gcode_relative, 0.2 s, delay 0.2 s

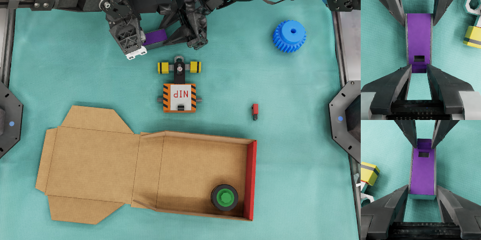R 235 33 22, -26 77 -58, 95 31 -1, 36. L 216 98 43, 7 -25 -97, -96 -29 1, 20. Camera -160 13 786, 22 -2 -98, -1 -100 2

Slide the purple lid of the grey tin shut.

T1 G91 G1 X1.4 Y-8.8 Z14.1 A-0.2 B0.2 C0.2 S52.3
T2 G91 G1 X-6.8 Y4.7 Z15.9 A0.2 B-0.1 C-0.3 S35.9
